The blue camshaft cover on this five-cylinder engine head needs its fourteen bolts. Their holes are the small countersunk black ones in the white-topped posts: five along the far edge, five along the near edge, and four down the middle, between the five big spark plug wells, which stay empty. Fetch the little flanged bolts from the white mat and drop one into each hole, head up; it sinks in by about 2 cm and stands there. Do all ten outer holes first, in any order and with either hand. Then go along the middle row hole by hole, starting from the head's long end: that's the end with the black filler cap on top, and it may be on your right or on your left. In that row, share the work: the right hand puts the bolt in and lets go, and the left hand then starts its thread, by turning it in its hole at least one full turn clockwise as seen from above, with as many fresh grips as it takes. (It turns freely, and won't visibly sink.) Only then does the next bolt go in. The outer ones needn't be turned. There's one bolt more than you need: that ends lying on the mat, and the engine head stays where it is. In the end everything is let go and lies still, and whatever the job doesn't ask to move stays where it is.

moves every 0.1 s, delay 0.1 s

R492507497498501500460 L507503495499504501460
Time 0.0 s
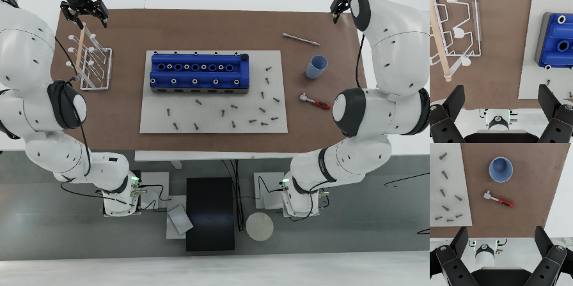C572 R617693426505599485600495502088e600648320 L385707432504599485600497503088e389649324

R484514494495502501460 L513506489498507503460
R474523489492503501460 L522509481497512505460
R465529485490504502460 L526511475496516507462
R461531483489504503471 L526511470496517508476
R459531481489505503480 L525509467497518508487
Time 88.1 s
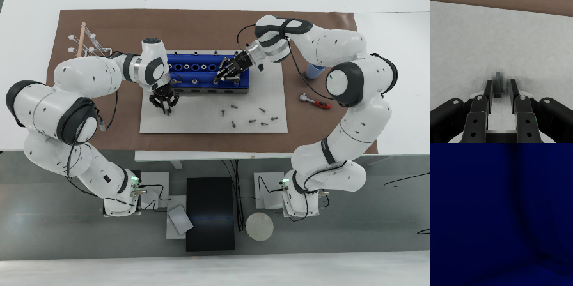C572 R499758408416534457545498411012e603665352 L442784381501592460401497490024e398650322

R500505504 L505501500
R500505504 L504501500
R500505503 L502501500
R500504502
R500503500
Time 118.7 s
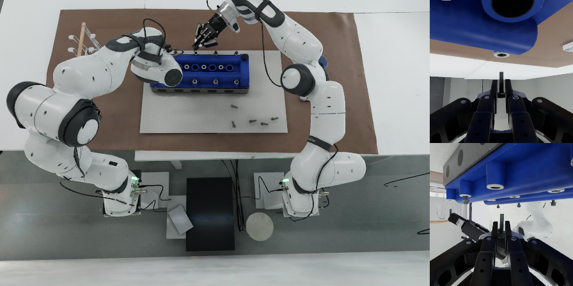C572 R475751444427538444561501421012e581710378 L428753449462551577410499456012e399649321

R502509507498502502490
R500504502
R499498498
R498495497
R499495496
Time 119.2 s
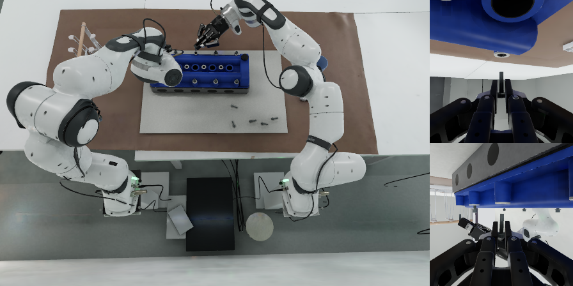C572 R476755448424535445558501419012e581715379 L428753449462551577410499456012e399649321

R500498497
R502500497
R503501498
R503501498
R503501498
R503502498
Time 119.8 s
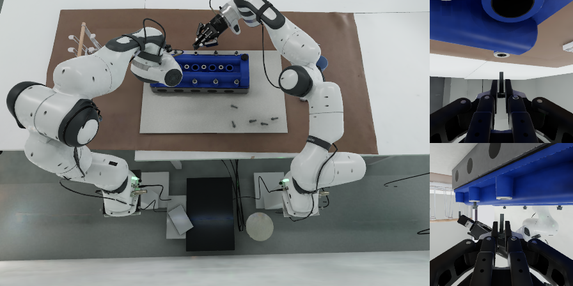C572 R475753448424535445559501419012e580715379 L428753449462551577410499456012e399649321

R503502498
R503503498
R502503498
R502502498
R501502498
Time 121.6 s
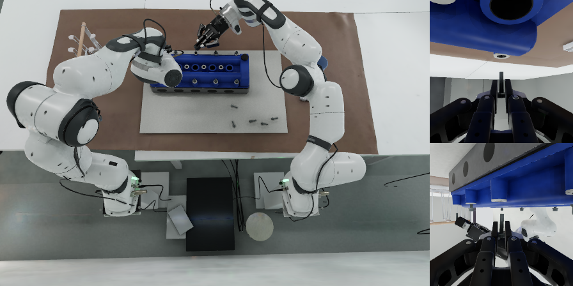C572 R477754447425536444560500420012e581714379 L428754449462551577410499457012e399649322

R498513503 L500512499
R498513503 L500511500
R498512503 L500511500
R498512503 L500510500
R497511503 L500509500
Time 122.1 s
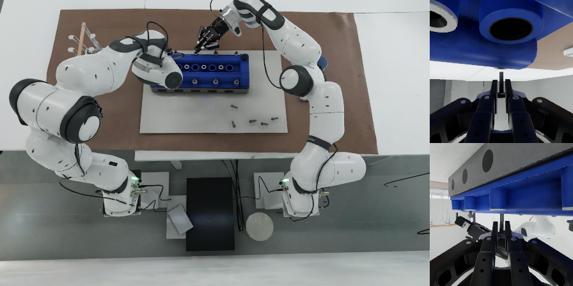C572 R477757446425536444560500420012e581714379 L428757449462551577410499457012e399650324

R497510504 L500507500
R497509504 L500506500
R497508504 L500504501
R497508504 L500503501
R497508504 L500503500
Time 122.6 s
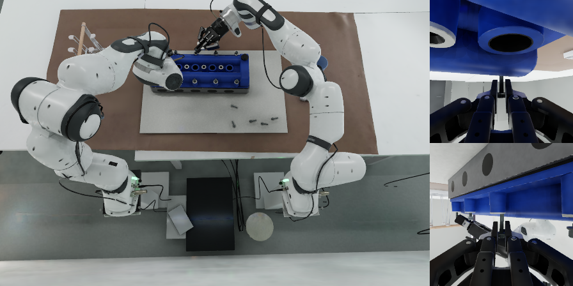C572 R477758446425536444560500420012e581715379 L428759449462551577410499457012e399650325

R497508504 L500502500
R497508504 L500502500
R497508504 L501502500
R497508504 L501502500
R498508504 L501502500
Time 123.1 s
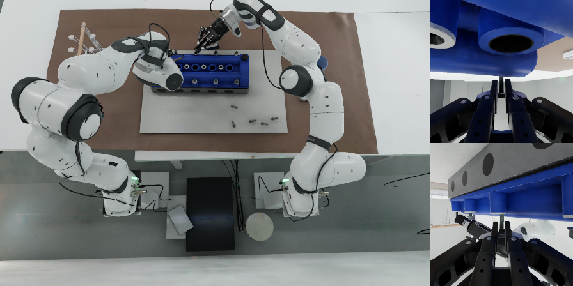C572 R477758446425536444560500420012e581715379 L428759449462551577410499456012e399650325

R498508503 L501502500
R498508503 L501502500
R499507501 L501502500
R500505500 L501502500
L501502500
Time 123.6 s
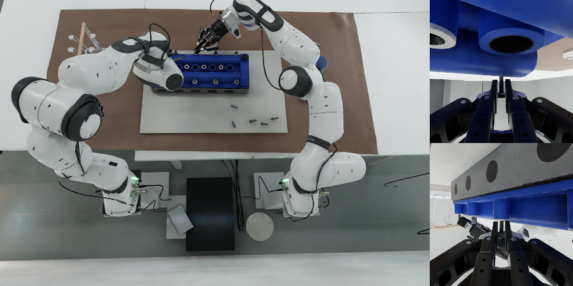C572 R476761447424535445559501419012e581716379 L428759449462551577410499456012e400651325

L501502500
hold
hold
L501498500
L500497500
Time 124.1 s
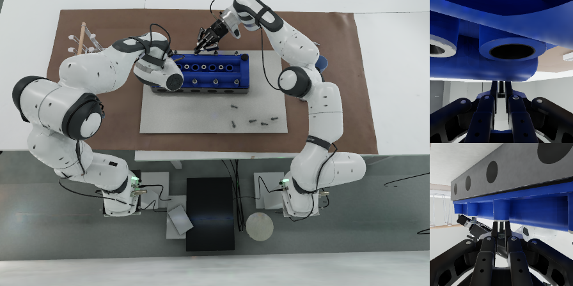C572 R476761447424535445559501419012e581717379 L428760449462551577410499456012e400651326

L500497500
L500497500
L500497500
L500497500
R501499500499501500515 L500497500500500500515
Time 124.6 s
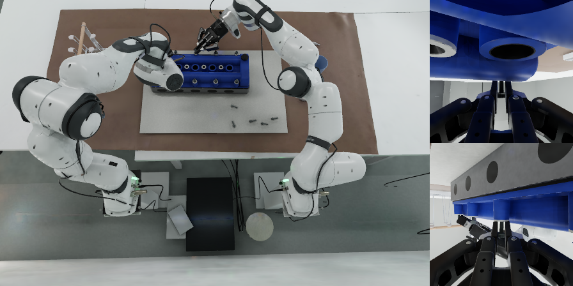C572 R476761447425536445559501420012e580717379 L428760449462551577410499456012e400651326

R501499500499501500515 L500497500500500500515
R501499500499501500515 L500498500500500500515
R500498500499500500507 L499498500500500500507
R499496499 L497498500
R498495499e502497500 L496498500
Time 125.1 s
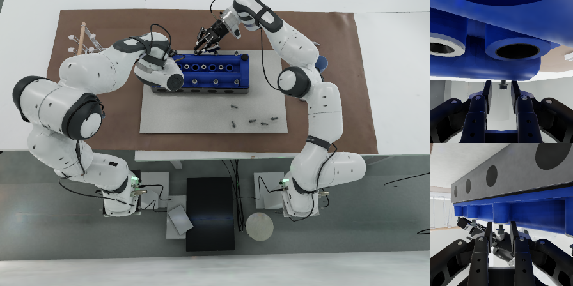C572 R477762447425536445559501419027e580718379 L429760449462551577410499456027e400651326

R498495499 L497498500
R498495499e502497500 L497499500
R499496499e502497500 L498499499
R500497500e502497500
hold
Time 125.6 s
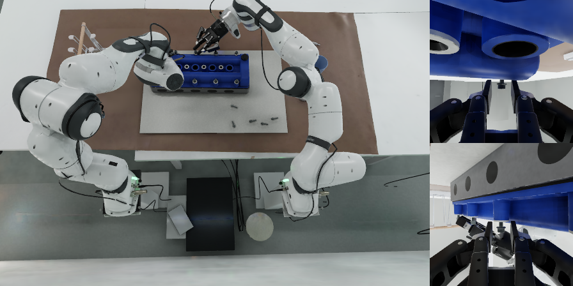C572 R476761447424535445559501419027e580717379 L429760449462551577410499456027e400651326

R501498500 L500498499
R501498500 L500497499
R501491498503499499500 L500496499498498498500
R501485497506497498500 L499495499495497496500
R506474490511493496500e505466495 L500493499491495493500
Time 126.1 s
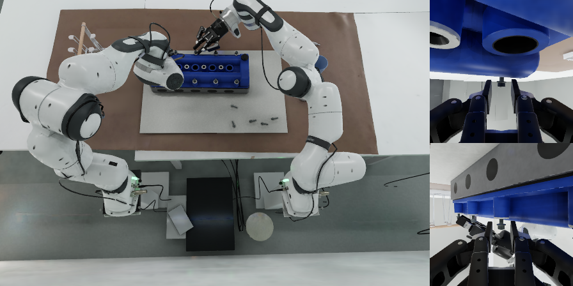C572 R476760447425535445559501420027e580716379 L428759449461552576411500455027e399651325

R511466482516490494500 L500490500488493490500
R516464473520488492500 L500488502487492488500
R521469463522487491500 L500487504486492488500
R521483467516490492500 L501492504490496491500
R527494464516490492500 L502494504490496491500
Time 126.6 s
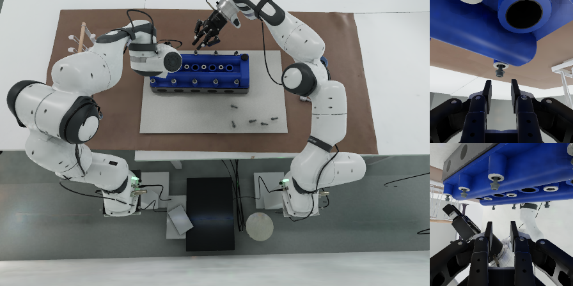C572 R477746442433549444568511427027e581704376 L428755448461567564417504445027e398650323

R531501461517490492500 L502496503488494490500
R526507470514492494500 L502498502490496492500
R528506465516492493500 L501495505490495492500
R530505460518491493500 L501495504489494491500
R526507467515493494500 L501497503490496493500
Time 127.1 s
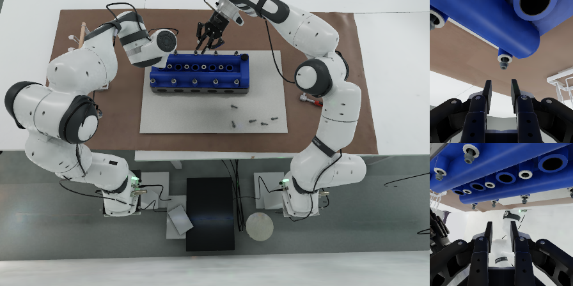C572 R482741432443562446576517438027e587685369 L429752449466578552422508438027e398650322

R530508462516492493500 L500496505489495493500
R534509460518491492500 L500497505487493492500
R530511468515493493500 L500500504489495494500
R533512464517493492500 L501500507489495493500
R536513461519492492500 L503502508487494491500
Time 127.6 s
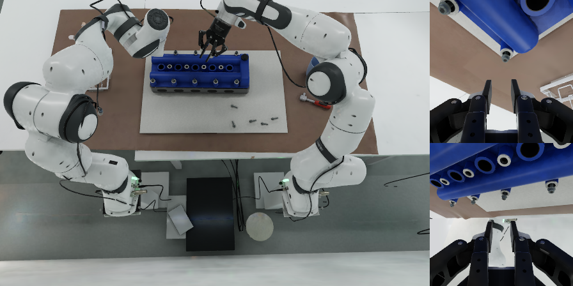C572 R487739420452573451584521449027e590670358 L428748450472587540428509431027e397650323

R532514469515493494500 L503505507488495493500
R536516466517493492500 L504505511487495492500
R538517464519492492500 L505506512486494490500
R534516472515494494500 L505508511488495492500
R537517468517493493500 L505506512487495491500
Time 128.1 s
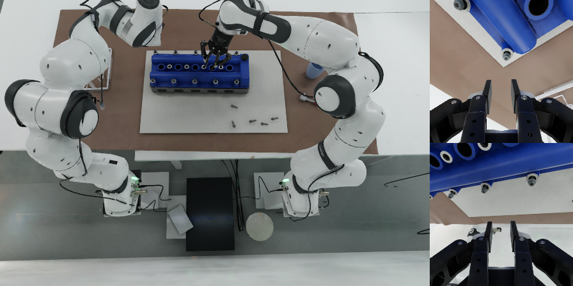C572 R492739408462583459590523463027e590658343 L428745450479594528436508424027e397650326

R539518465518493493500 L506506512485494490500
R534517473515495495500 L506507510488496492500
R536518468516495494500 L506501517488496491500
R538518466518494494500 L507498521487495490500
R534516474515496496500 L506499519488497492500
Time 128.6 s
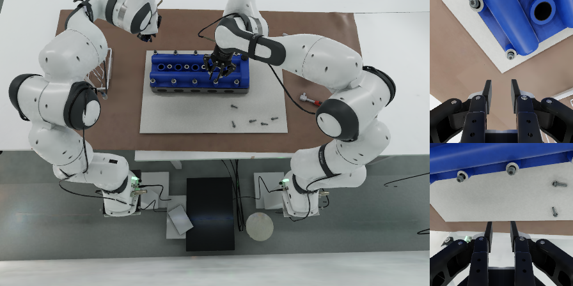C572 R498741397472591470595521477027e587650325 L428743453487598515443505418027e397652332

R537518471517495495500 L506499521489497492500
R538520469519494495500 L507501521489497492500
R533518476515496496500 L507505516491498493500
R536520474517496495500e494502421 L507505515492499494500
R538521472519494495500 L506506513492499495500
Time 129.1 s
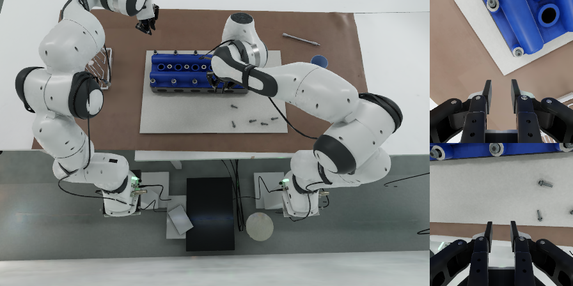C572 R503746386482597483598517491027e583647303 L429738458494600506449502414027e396656340

R533518479515496498500 L506507510493500496500
R536520477517495497500 L506507509494501497500
R539522476519494497500 L505508508495502497500
R535518483515496498500 L505509506496502497500
R537523482517495497500 L505509505496502498500
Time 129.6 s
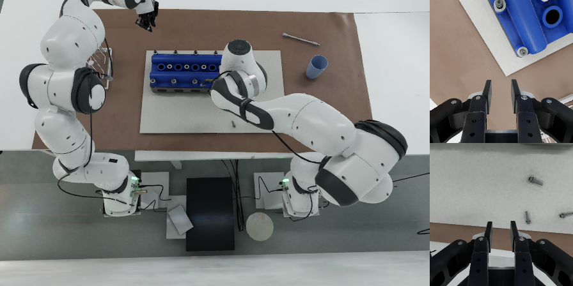C572 R507753375489599497599511504027e582649286 L429737461497600503450501413027e396658343

R537526482519494497500 L504510504496502498500
R533522488516495498500 L504510503496502498500
R534527487517495497500 L504511503496502498500
R535531489519493496500 L504511503496502498500
R532524494516495498500 L503510503496501498500
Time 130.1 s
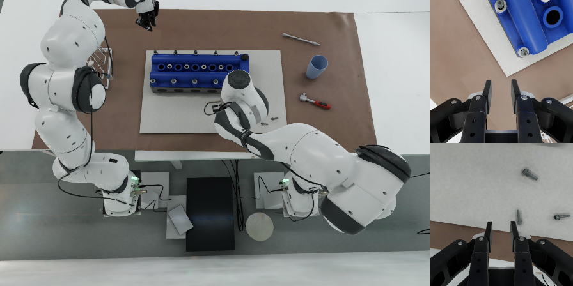C572 R511760367493599510599505514027e584652272 L430737461497600503450501414027e396658344

R532527496517495497500 L503507503
R532527500518495497500 L502503502
R530527504518495496500
R530526506517495496500 L501497499
R529520510515498497500 L500497498
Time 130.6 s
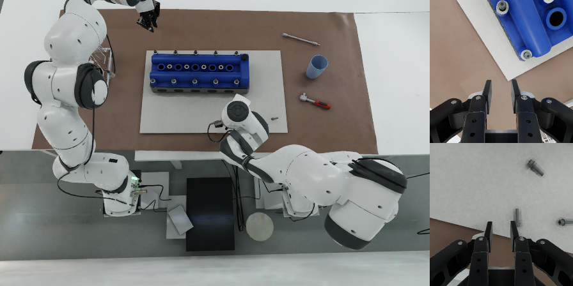C572 R513773361496596527596496528027e584655265 L430740462499600499449499414027e396661348

R529514514513500498500 L500498497
R528509517511503499500 L500499497
R527505519508504500500 L500499497
R526502519507505500500 L499499497
R525500518506505500500e495511483 L498499498
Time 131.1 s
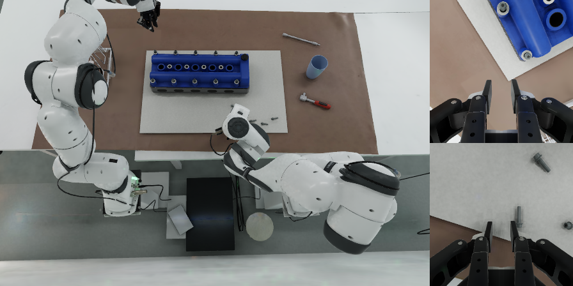C572 R514779359496594535594492533027e582657263 L431740462499600499449499414027e396661348

R524500517505505500500 L498499498
R524499517505505500500 L498499498
R523498518506505501500 L499499497
R523497518506505501500 L499499497
R523500517505505501500 L500500497
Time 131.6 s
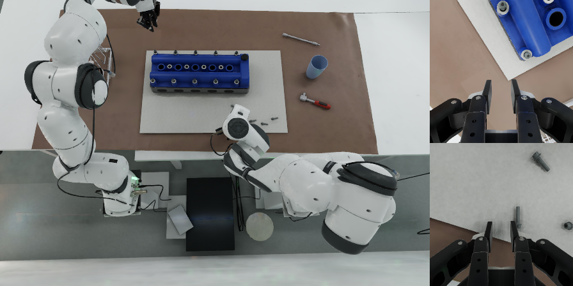C572 R515780359497594535594491532027e581657263 L431740462499600499449499414027e396661348

R522502516505504500500 L499500498
R516503512505502499500 L499501498
R511504509504500499500
R508503507503500499500
R508501507e494506492
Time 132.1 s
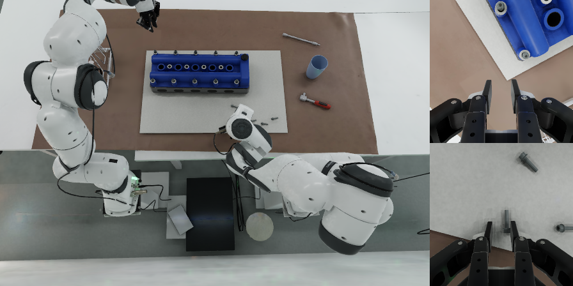C572 R519782362497593538595491529027e579658262 L430739462499600499449498414027e396660347

R507501506e495506492
R506501506
R506500507
R506499508
R506500507
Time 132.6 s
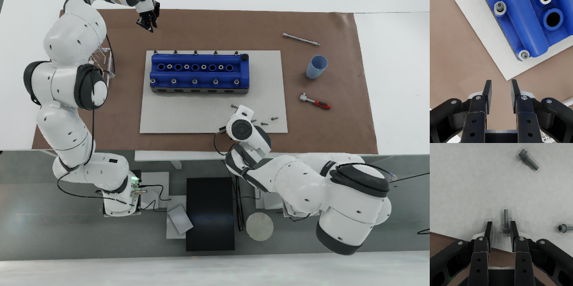C572 R519783362497593538596491528027e578658262 L430740461499600499449498414027e396660347

R507501506
R507501505
R507501505
R507501504
R507501504
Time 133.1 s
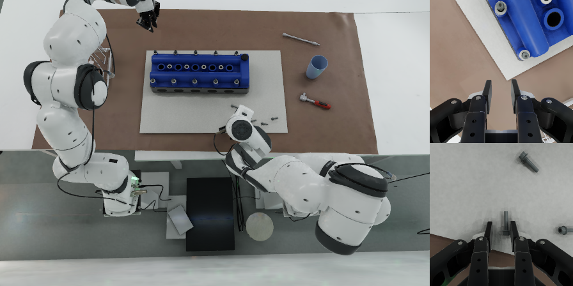C572 R519783363497592539596491528027e577658262 L430739462499600499449498414027e396660347

R507501504
R507501504
R507501503
R507501503
R507501502
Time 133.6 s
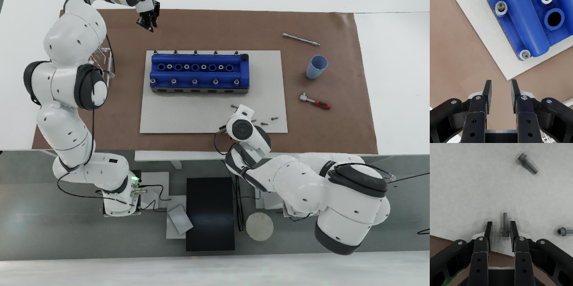C572 R519783363497592539596491528027e577658262 L430739462499600499449499414027e396660347

R507501501
R506501501
R506501501
R505501500
R505501500
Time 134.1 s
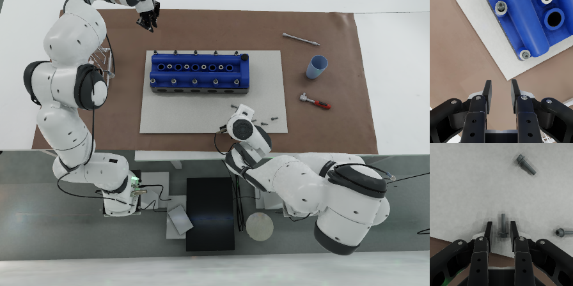C572 R519783364497592539595491528027e577659262 L430739462499600499449499414027e396660347

R504501500
R503501499
R502501499
R501501498
R501501498
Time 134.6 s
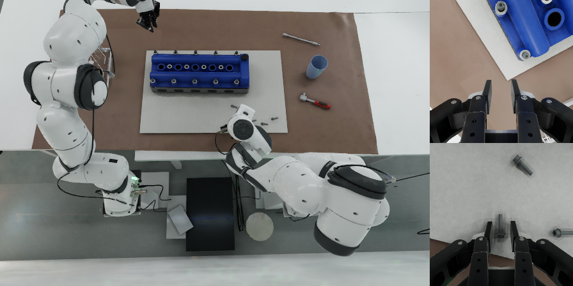C572 R520783364498592540595490528027e577659261 L430739462499600499449499414027e396660347

R501501498
R501501498
R501501498
R501501498
R501501498
R501501498
R501501498
R501501498500500500473 L500500500501477501500
R501501498500500500473 L500500500501453501500
R501501498500500500474 L501500500501436501500
R500499499500500500488 L501500499501429501500
R499498498500500500488 L502499499501428501500
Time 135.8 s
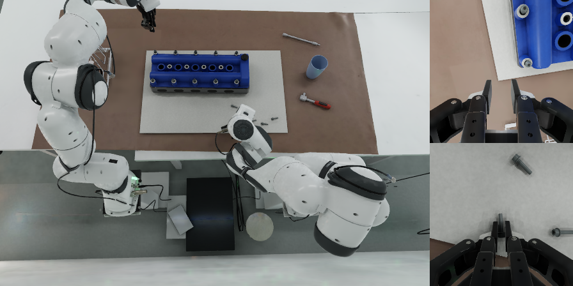C572 R521784364498592540595490528012e577659261 L430740462499600499492499400027e397660347

R498498498500500500488 L501499498501447500500
R498497498 L501498498501446500500
R497491498497502502490 L500498498501440501500
R497484499493505504490 L499498497501431501500
R495471502488509506490 L500498497501429501500
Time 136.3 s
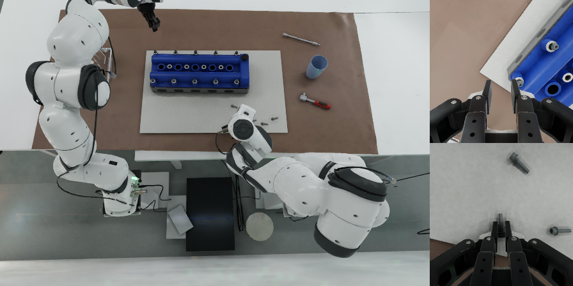C572 R522783364499592538596489527012e577659260 L430740462499600499567500426027e398660347

R490472503491507506490e511499497 L501497497501448501500
R483461508489508509490e509498499 L501497497501447501500
R480456513487510510490 L501497497501440501500
R480449519484513511490 L500497497501431501500
R479447526482514511490 L501496497501427501500
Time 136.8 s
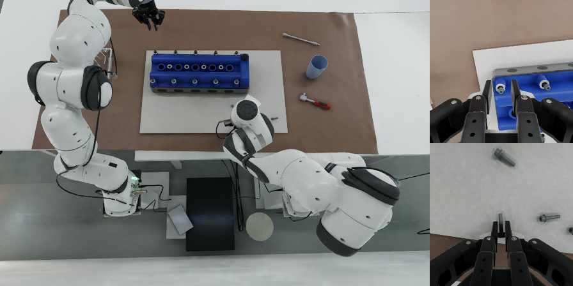C572 R524776363499598522599498515012e580658261 L430740462499600499600501498027e400660347

R480449533482515511490 L501496497501427501500
R483463530487511509490 L501496497500447500500
R484469534486511509490 L501496497500446500500
R484472537484513509490 L500496497500440501500
R483470543481515510490 L500496497500431501500
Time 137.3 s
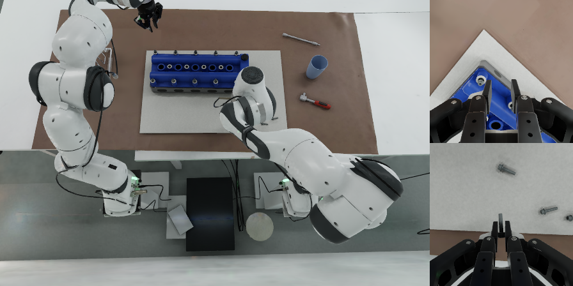C572 R521763369491600504600509499012e579655268 L431741462500600500568500573027e401660346

R483468551479518511490 L501496497499427501500
R483470556478519511490 L502496496499425501500
R485473559477520511490 L502496496499424501500
R487477562477520510490 L502496496499447501500
R490480564477519509490 L502496497498470501500
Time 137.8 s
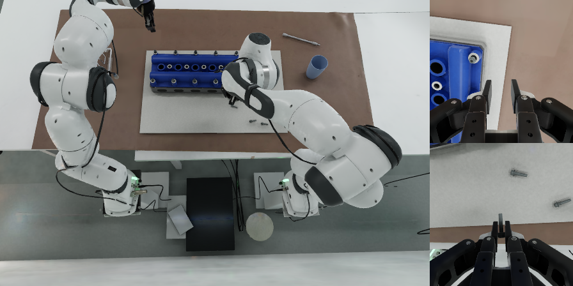C572 R515754379478596482596518478012e578650288 L430740462499600501481499598027e402660346

R491483566477519508490 L502497496498487501500
R493485568477519508490 L501497497498495501500
R494488569477520508490 L501497497498498501500
R496491571477520508490 L502497496
R498496572478520507490 L503497497
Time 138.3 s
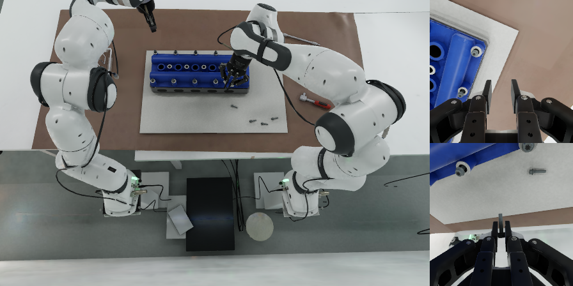C572 R510747393463585462587519455012e587649318 L430740462499600501463499593027e402660346

R499500573478520507490 L502498499
R500506573477520506490
R501510571478520506490
R504513560483516503490 L499502502
R504517555484515502490 L499502502
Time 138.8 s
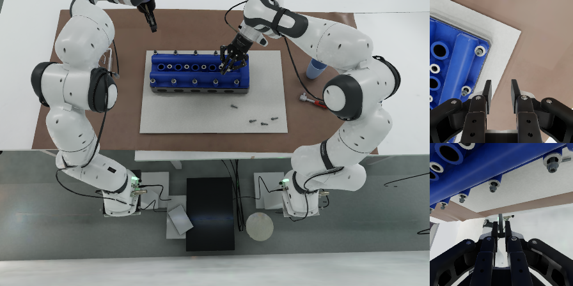C572 R506744409445568451575514435012e597658342 L431739461499600500463500593027e403660346

R504519550485514502490 L500502502
R505518547487514501490 L500502502
R506520544488513501490e507531535 L500502502
R507521541488513501490 L500501502
R508521538489512500490
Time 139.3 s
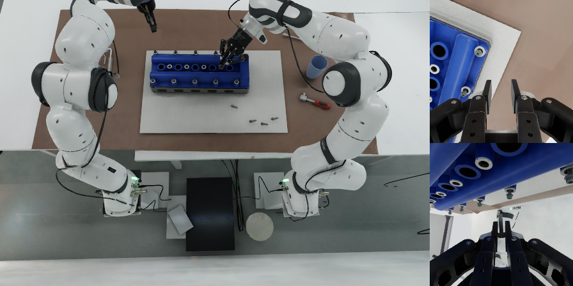C572 R504745417438558447569508428012e601666354 L431739461499600500463500593027e403660346

R509521534491511500490
R509521532492511499490
R510523531492510499490
R510523530493510499490
R511523529494509498490
